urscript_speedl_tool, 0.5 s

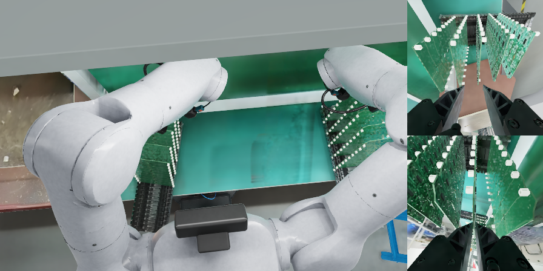R 499 833 294, 70 71 -3, -14 18 97, 2. L -146 790 217, -53 84 -10, -13 -20 -97, 30. Camera 1117, 0 98 21, 100 0 0

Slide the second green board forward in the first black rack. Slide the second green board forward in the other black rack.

speedl(in_tool([0.008, 0.002, 0.007, 0.00, 0.00, 0.00]), a=5) # right
rq_move(255) # right
speedl(in_tool([-0.001, -0.001, 0.000, 0.00, 0.00, 0.00]), a=5) # left
rq_move(162) # left
